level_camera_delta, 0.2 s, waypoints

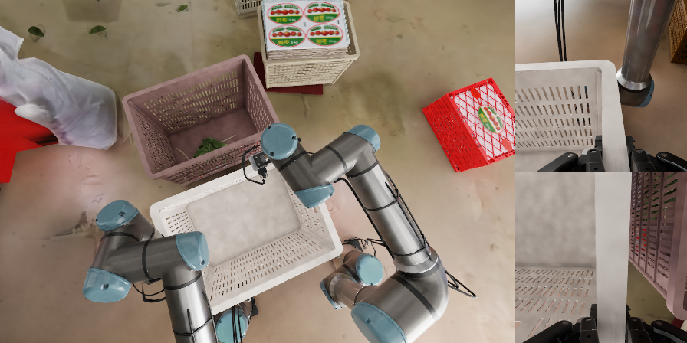R 99 735 205, 15 98 16, -38 -9 92, 27. L -225 747 -162, 24 80 -55, -93 2 -38, 27. Camera 1186, 2 98 21, 100 -2 0

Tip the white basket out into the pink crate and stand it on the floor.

R500522503496500497473 L499517502496499498474
